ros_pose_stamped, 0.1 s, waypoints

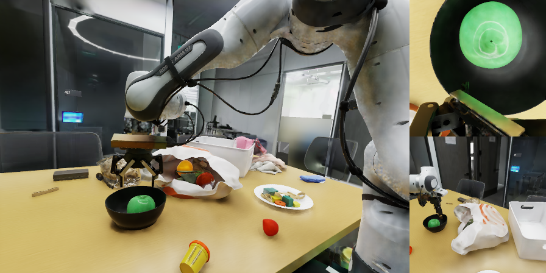R 591 176 89, 2 0 -100, 59 81 1, 88. Camera 94 477 339, 62 -77 -13, -77 -63 8
pose: {position: {x: 0.5910, y: 0.1761, z: 0.0888}, orientation: {x: 0.311, y: 0.950, z: 0.001, w: 0.010}}
gripper: {position: 0.0878}

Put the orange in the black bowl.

pose: {position: {x: 0.5833, y: 0.1697, z: 0.1655}, orientation: {x: 0.308, y: 0.951, z: 0.002, w: 0.000}}
gripper: {position: 0.0880}
